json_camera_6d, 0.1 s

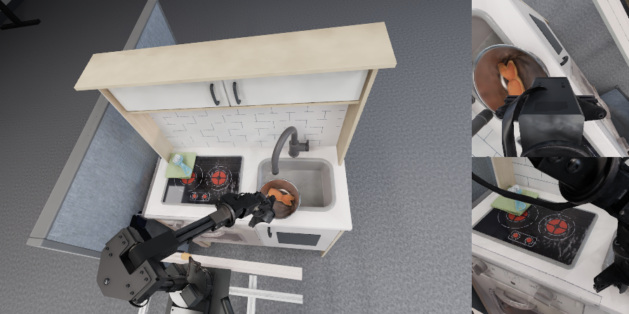R 83 158 677, 30 36 88, -64 76 -9, 5. Camera 746, -19 -49 -85
{"arm": {"position": [0.083, 0.158, 0.677], "rotation": [0.705, 0.540, -0.459, -0.642, 0.761, -0.092], "gripper": 0.005}}

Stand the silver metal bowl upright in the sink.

{"arm": {"position": [0.115, 0.145, 0.684], "rotation": [0.607, 0.628, -0.487, -0.733, 0.680, -0.036], "gripper": 0.000}}
